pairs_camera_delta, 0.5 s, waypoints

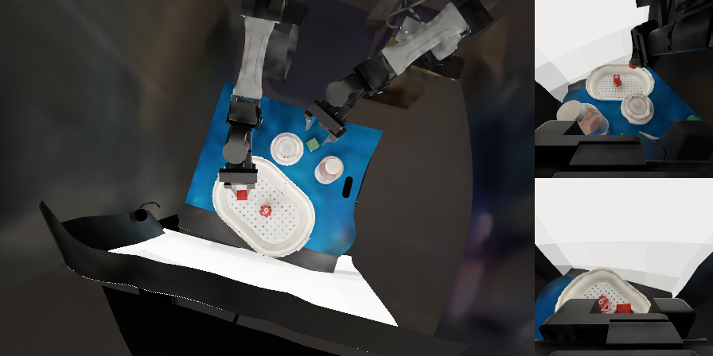R -67 39 1373, -1 91 42, -100 -2 1, 25. L 132 -116 1369, -54 66 52, -74 -67 8, 55. Camera 1505, 0 -11 -99

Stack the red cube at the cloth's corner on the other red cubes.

R: position x=+52 y=-15 z=-28 rotation rx=-3.3 ry=+1.6 rz=+8.8 grip=-19 | L: position x=+32 y=-16 z=+39 rotation rx=-3.1 ry=-1.3 rz=+9.7 grip=-1
